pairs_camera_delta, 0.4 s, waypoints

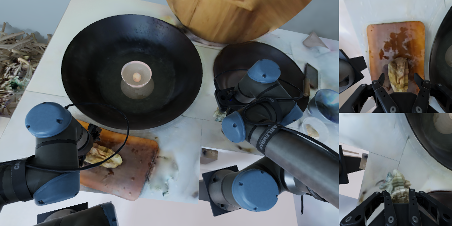R 240 3 775, -12 39 91, -20 -91 36, 44. L -284 137 631, -13 39 91, 34 -84 41, 87. Camera 744, 13 -39 -91

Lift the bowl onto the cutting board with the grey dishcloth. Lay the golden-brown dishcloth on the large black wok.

R: position x=+0 y=+0 z=+0 grip=-40 | L: position x=-3 y=+19 z=+38 rotation rx=-0.1 ry=+0.0 rz=+0.0 grip=+1
